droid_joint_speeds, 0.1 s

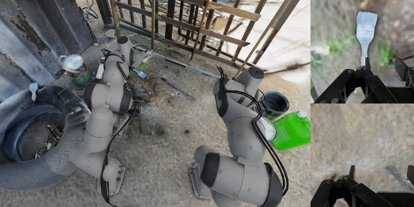R joints -29 -32 11 -151 11 127 -37, 384 -413 278, 14 2 -99, -17 99 0, 84. L joints -25 41 22 -86 -21 135 -53, 756 205 141, 20 -4 -98, -81 56 -19, 47. Camera -115 -15 1190, 46 3 -89, 3 -100 -2

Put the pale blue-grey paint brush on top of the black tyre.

[0.00, 0.00, 0.00, 0.00, 0.00, 0.00, 0.00, 0.04, 0.04, 0.23, -0.03, 0.28, -0.02, -0.04, -0.04, 0.44]
